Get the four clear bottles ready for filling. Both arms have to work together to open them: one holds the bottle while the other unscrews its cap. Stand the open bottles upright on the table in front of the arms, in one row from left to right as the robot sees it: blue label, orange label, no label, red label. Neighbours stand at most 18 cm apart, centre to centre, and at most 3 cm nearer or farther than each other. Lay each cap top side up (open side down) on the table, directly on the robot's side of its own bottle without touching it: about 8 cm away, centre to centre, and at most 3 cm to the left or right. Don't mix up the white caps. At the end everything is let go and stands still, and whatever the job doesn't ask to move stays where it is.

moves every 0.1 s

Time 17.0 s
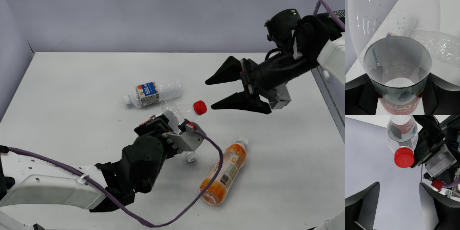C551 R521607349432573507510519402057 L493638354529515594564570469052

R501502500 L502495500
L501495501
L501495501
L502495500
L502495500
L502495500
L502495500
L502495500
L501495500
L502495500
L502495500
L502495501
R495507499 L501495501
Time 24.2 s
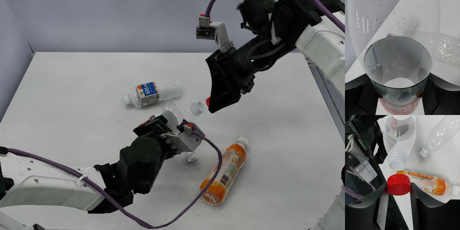C551 R519609345432573503544538582030 L493638354530514594566569469052

R502490503504499502490 L499502501
R501490504504499502490
R501490504504500502490
R501490504504500502490 L499502500
R501490505504500502490 L499502500
R501490505504500502490 L499502500
R501490505504500502490 L499502500
R501490505504500502490 L499502500
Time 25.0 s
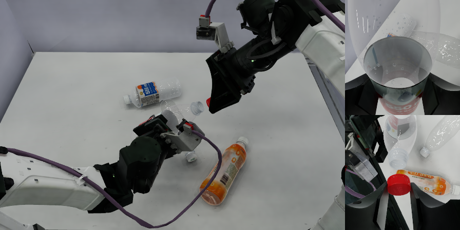C551 R519609345432573503543538582030 L493638354530513594566569469052

R501490505504500502490 L499502500
R501491504504500502490 L499502500
R500495502 L500502499
R499498501
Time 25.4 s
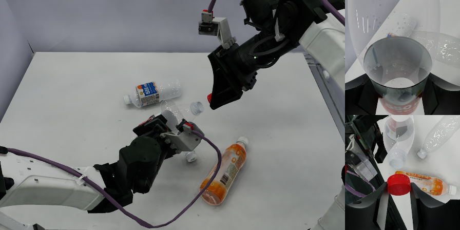C551 R519607346431572505543536583030 L493638354530514594566569469052

R499498500
R499498500
R499498500
R499498500
R499498500
R499498500
hold
R499498500
hold
R508506504499503498490 L502500505499500499490
R518513508498506494490 L504499509499500497490
R528523514496510491490 L507496514499501496490
R535532516494513487490 L510494519498501495490
R530532512493511487490 L511493517499501495490
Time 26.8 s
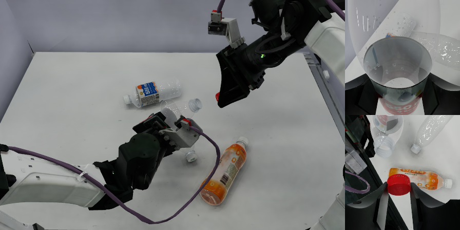C551 R525611349434575509551536578030 L493638357530514594568566468052

R530535513493512486490 L516490517499502495490
R532538514492512485490 L517490516498502495490
R534543515490513484490 L517490518498502495490
R537546518490515483490 L518489519498502495490
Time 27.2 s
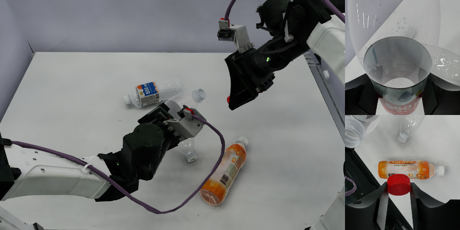C551 R533617353442581511561534572030 L496635360532513594571562467052

R537548518489515482490 L519490519498503495490
R537547516490515483490 L520491518497503496490
R538547516490515482490 L522489519497503495490
R539548515490515482490 L523488519497503495490
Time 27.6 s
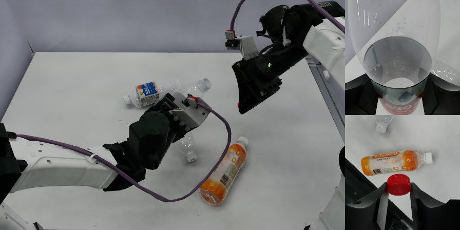C551 R542627358454588512573530562030 L501632364535513593574557464052

R536545513490514483490 L522490519497503495490
R537548512490515482490 L522492518497503496490
R538549511489515482490 L523493519497504496490
R536546509490514482490 L522493518497503496490
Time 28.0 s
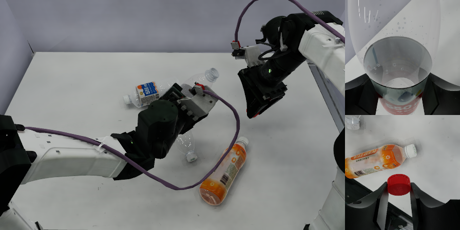C551 R550638362466593510582525551030 L507630369538513591575553461052

R537547509490514482490 L524492518497504496490
R538548507490515482490 L524493519497504496490
R536545505490514483490 L523493518497504496490
R537547504490514482490 L525495519496504495490
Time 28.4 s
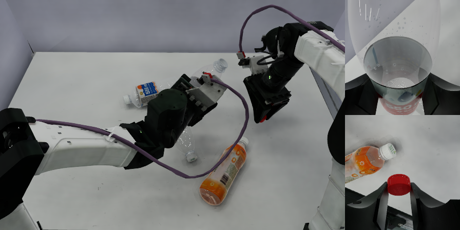C551 R559648366478597508590518540030 L513627373542513590576548457052

R537549503490514482490 L526496520496504495490
R532543500491512484490 L524496518497503496490
R532545498491512484490 L526496520496503495490
R532547498492511485490 L527497521496504495490
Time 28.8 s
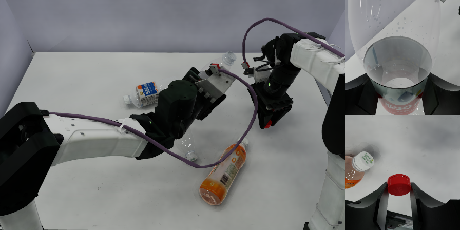C551 R565658368488599504594511531030 L520626377545514588577543453052

R526539496493509487490 L522496519497503496490
R520540494494507489490 L523497520497504495490
R514540493495505491490 L525498520496504495490
R510538493496504493490 L529496523496505494490
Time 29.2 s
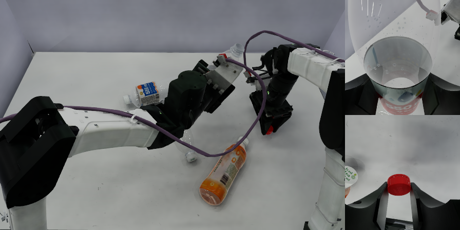C551 R569667369492600503596507527030 L527625381549513586578537450052

R509535493496503493490 L528496522496504494490
R509527493496503494490 L520498517497503496490
R509521493496503494490 L516499514497503496490
R509518492496503494490 L515499513498503497490
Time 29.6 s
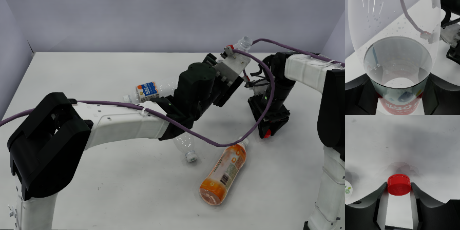C551 R569672370493600504596506526030 L533625385552514584578532446052

R509518490495503494490 L514498514498503497490
R509518488494503494490 L512498513499502497490
R509517487493503494490 L510499512499502498490
R509516487493503494490 L509498511499501498490
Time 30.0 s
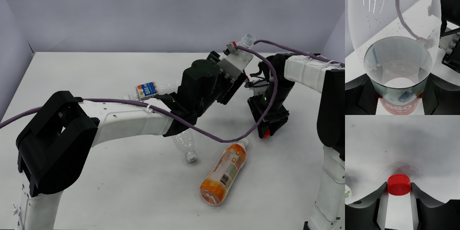C551 R569673371493600505596506526030 L536625387554513583578529444052

R509516486493502494490 L510497512499502498490
R509515487493502494490 L510497513499501497490
R509515487494502494490 L508498512
R509515487494502494490 L506499510
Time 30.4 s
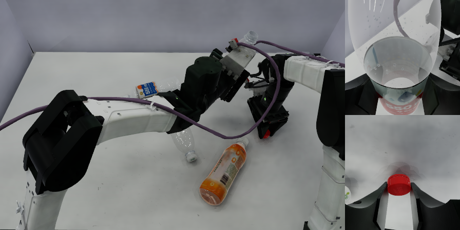C551 R569674370493600504596506526030 L539625388555513582578527443052

R509514487494502494490 L504500508
R509513487493502494490 L503498507
R509513487493502494490 L503497507
R509513487493502494490 L502497508
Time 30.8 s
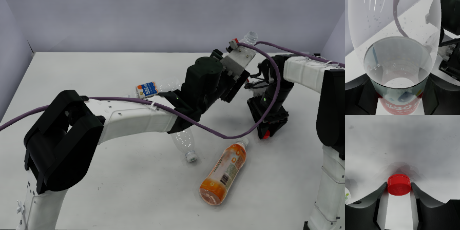C551 R569674370493600504596506526030 L539625388555513582578526443052

R509512487494502494490 L502497508
R509511487494502494490 L502497507
R509511487494502494490 L502497508
R509511487494502494490 L502497508
R509511487494502494490 L502497508
R509511487494502494490 L502497508
R508511488494502495490 L502497508
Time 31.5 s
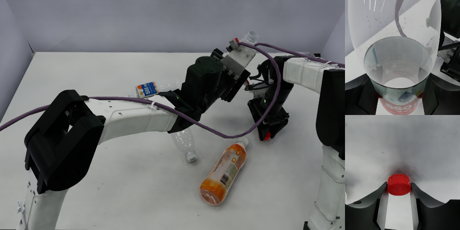C551 R570675369495600502597504526030 L539625389556513582578526443052

R506508490495502496490 L502498507
R503505494497502497490 L501500504
R502502495498501498490
R502502495498501498490
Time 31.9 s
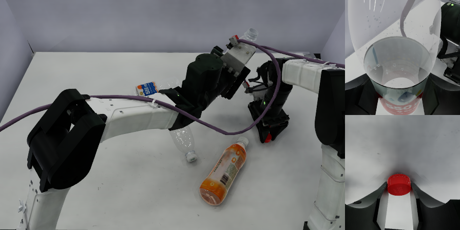C551 R571677368497600501597503525030 L539624390555513582578526443052

R502502495498501498490
R502502495498501498490
R502502495498500498490
R502502495
R502502495
R502502495
R502502495
R502502495
R502501495498500498527 L500500503499501499490
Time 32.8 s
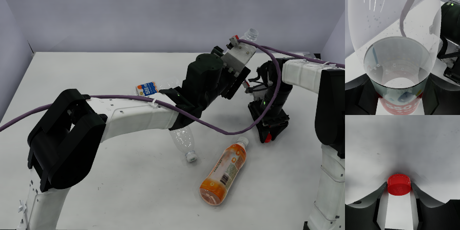C551 R571677368497600501597503524030 L539624391555513582578526443052

R503500495498500498527 L500500507499502498490
R503493495498500499526 L501499512498503496490
R500486499 L499499516497503494490
R498470501 L504502519496504493490
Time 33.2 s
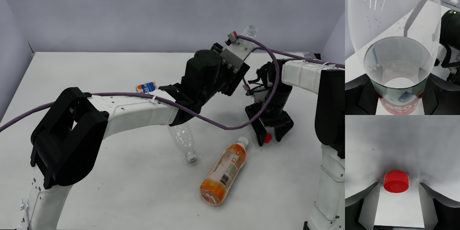C551 R572677366500600498597501524056 L540624394558512581577523441052

R497456503 L510505518496505492490
R507449501503504503500 L520509513496506492490
R517447496505508504500 L527514507496507492490
R527448488505511505500 L531514504496508492490
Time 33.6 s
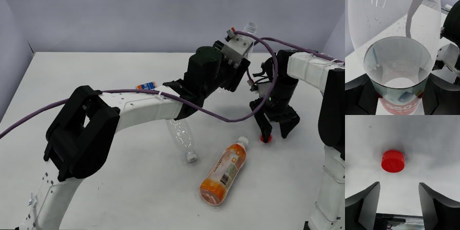C551 R575669365500600496598501521056 L545628399562511578576516437052

R521457492506509505500 L523508501497506493490
R516459489506510506500 L529506497498506492490
R512461485506510506500 L535505493499506492490
R514458480506512507500 L544506492500507490490
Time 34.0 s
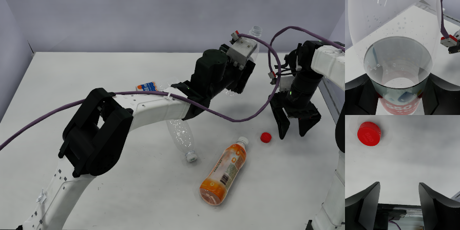C551 R583660361499600498599501510056 L552632401566510575574511434052

R513456477508515508500 L548512487500507490490
R510456476508517508500 L549516481500508490490
R504458475508516509500 L548515479501507490490
R497468483506512508500 L534504485502505491490
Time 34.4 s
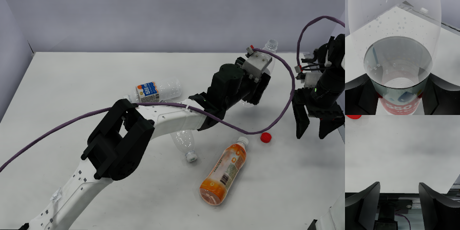C551 R590649354497600504600503494056 L566641397571508570570506428052

R492471483506512509500 L531502485502504491490
R487471483507513509500 L530502484502504491490
R485469481507514510500 L533503482503504490490
R477463480509517510500 L523512487502503492490
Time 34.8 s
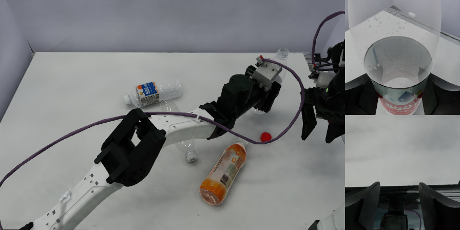C551 R589643348494600507598507483056 L574644393574503567567503426052

R468461481510518510500 L514520490501502494490
R469469485508515510500 L507514494501500495490
R463471487507515510500 L503506497502500495490
R457474489507514510500 L503502497502500495490
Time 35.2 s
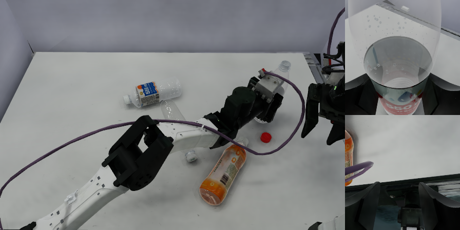C551 R583635343492599514594512468056 L577651391576502566566502424052

R456476489506512510500 L502501497502500496490
R457475488507512510500 L501503497501500497490
R462476490507511510500 L501505497
R465479491506510509500 L501505497
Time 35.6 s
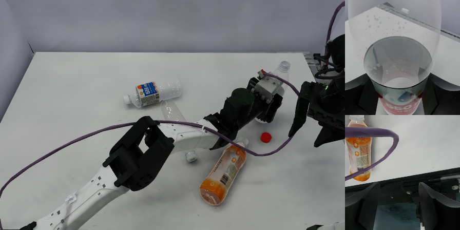C551 R574630340491598519590516460056 L577652391576500566566501424052

R469482493505508509500 L501505497
R474484494504507508500 L501505497
R477485495504506508500 L501504497
R480486495504505507500 L501503497
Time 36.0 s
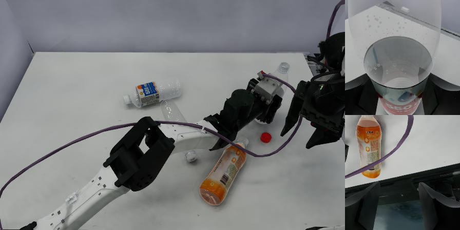C551 R568628338489597521587519454056 L577653391576500566566501424052

R481486496504504507500 L501502497
R482487496504503507500 L501502497
R482487496504502507500 L501504497
R482487496504502507500 L501505497
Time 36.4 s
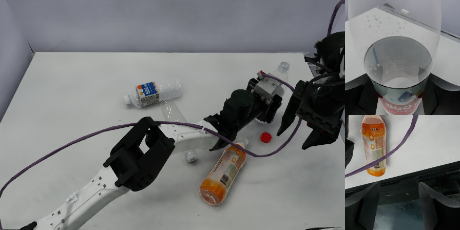C551 R566627337489597522584521451056 L578652391576499566566501424052

R484488497504501506500 L500505497
R487489498504500506500 L499505498
R489490499504500505500 L499504498
R490490499504499505500 L499504498
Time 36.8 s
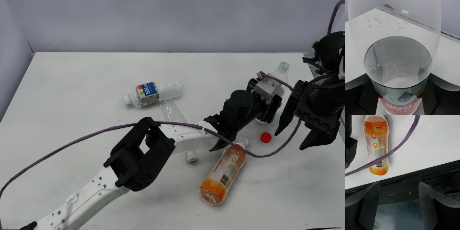C551 R565626336488597522583522449056 L578652391576498566566501424052

R491490499504499505500 L499505498
R491490499504499505500 L499505499
R491490499504499505500 L499503500
R491491499504499505500
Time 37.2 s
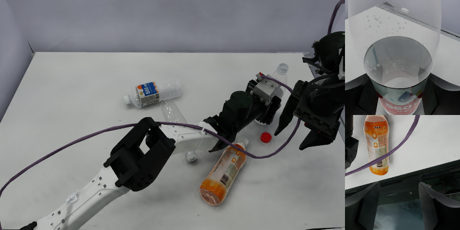C551 R564626336488597522583522449056 L577653391576499566566501424052

R491491499504498505500
R491491499504498505500
R491490500504498505500
R491490500504498505500
R491490500504498505500
R491490500504498505500
R491490500504498505500
R492491500504498504500
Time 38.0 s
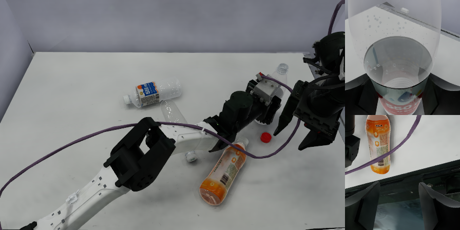C551 R563625336486596523583524449056 L577653391576499566566501424052

R494492500504499503500
R496494501503499502500
R498496502
R498497503
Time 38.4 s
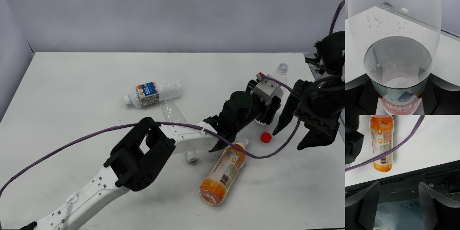C551 R562624335485596524583526450056 L577653391576499566566501424052

R499497503
R499497503
R499497503
R499497503
R499497503
R499497503
R499497503
R500498503
R500498503
R500499502
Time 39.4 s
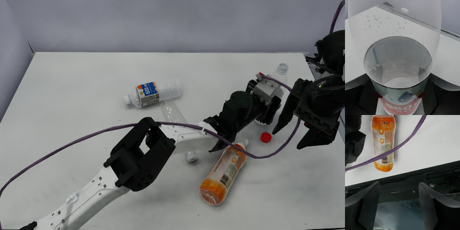C551 R562624336484596525583527451056 L577653391576499566566501424052

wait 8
L500503500
L500506500
L500506500500500500540
L500506500500500500540
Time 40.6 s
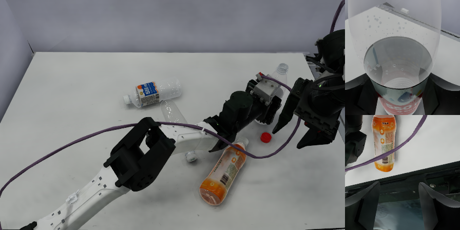C551 R562623336484595525583527451056 L577653391576499566566500424070

L499506500500499500537
L500507500
L500508499
L499507501
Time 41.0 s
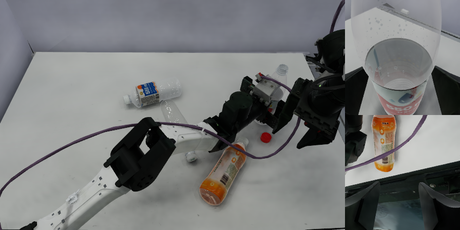C551 R562624336484595525583527451056 L577653391576498566566500424091

L499507501
R498499500500501501500 L494504497498499502500
R497498499501503502500 L490501493498499503500
R495497498501504503500 L482499486496499504500
R493495497501505503500 L478477482497499503500
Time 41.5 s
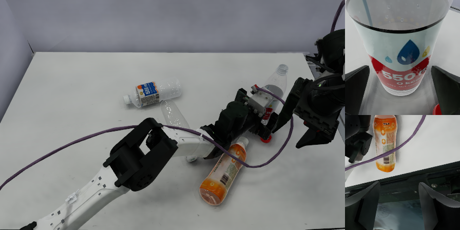C551 R562623336483595525582528449056 L573668388575511565566501425091

R491494495501505504500 L475444479499499500500
R493495495501504503500 L485432486503500496500
R493494495502504504500 L483434484502500497500
R495495495501504503500 L490452489502500497500
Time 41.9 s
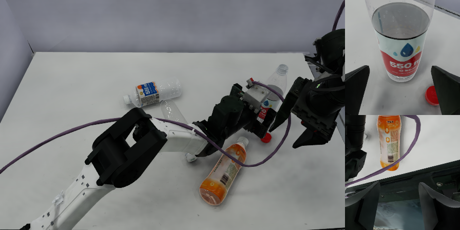C551 R560622336482595526579530447056 L566656383575512565566501424091

R493494495501504503500 L487474486501502506500
R491494494501505504500 L489481485503504511500
R489493494502506505500 L485485483504506517500
R489491493502507506500 L483483482506508521500
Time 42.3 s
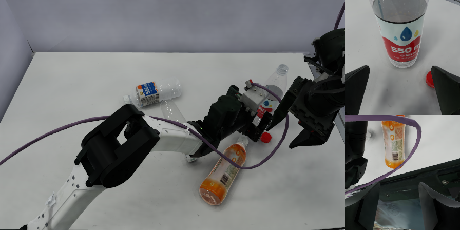C551 R557621335480594528576533444056 L562657379574520564564507423091

R488491493502508506500 L483479484507510522500
R487492493501508506500 L482480486508512524500
R486493493501508506500 L480484489508513525500
R486493494501509507500 L477489491507514527500
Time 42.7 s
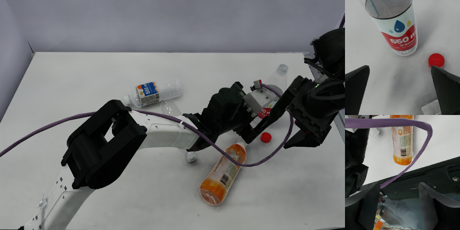C551 R554618334477592531571537440056 L558654375575531558554523419091

R487493494501509507500 L476491493507515528500
R487493494501509507500 L473489498507516528500
R487495493500508507500 L471482503508516526500
R487495493500508507500 L471472507509517524500
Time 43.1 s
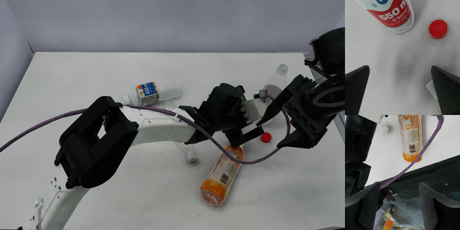C551 R550615333474590534565542436056 L551659374571549550534538414091

R487496494499508507500 L472466506510518523500
R488496494499508507500 L472466503510519523500
R488497495499508507500 L471468499509520523500
R488496495499508507500 L470470497508520523500
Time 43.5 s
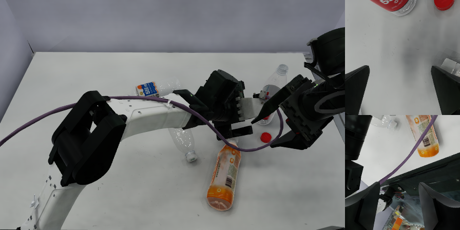C551 R546613332471589536558546433056 L544657376566562543511549413091

R488496495500508507500 L468469495508521523500
R488496496500508507500 L466468495508521522500
R488496497500508507500 L464467494507521522500
R488496498500508507500 L463466493507521522500
